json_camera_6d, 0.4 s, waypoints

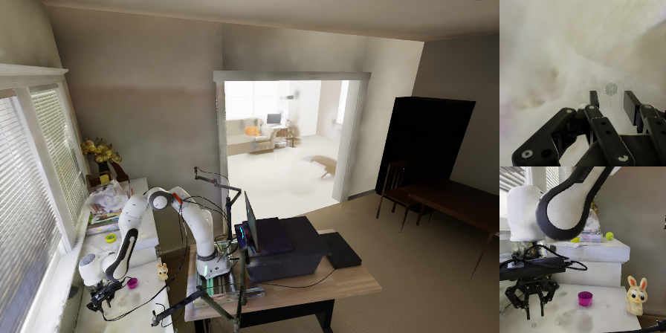R -784 769 1260, 1 92 39, -54 33 -77, 34. Camera 1011, 0 -93 -37
{"arm": {"position": [-0.784, 0.769, 1.260], "rotation": [0.839, 0.201, -0.505, -0.544, 0.332, -0.771], "gripper": 0.034}}

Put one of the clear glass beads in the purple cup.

{"arm": {"position": [-0.786, 0.797, 1.266], "rotation": [0.839, 0.195, -0.508, -0.544, 0.320, -0.776], "gripper": 0.035}}
